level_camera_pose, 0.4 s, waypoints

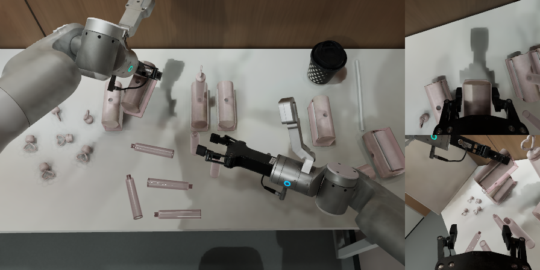R 29 717 311, -91 12 40, 38 67 65, 69. L -119 720 488, 14 89 44, 95 0 -30, 46. Camera 872, 1 91 42, 100 -2 0
R507679328409512540538567565069 L470680372514589544595500470046

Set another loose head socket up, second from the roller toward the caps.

R526685324408535519533540586070 L469686374510589544598499480001
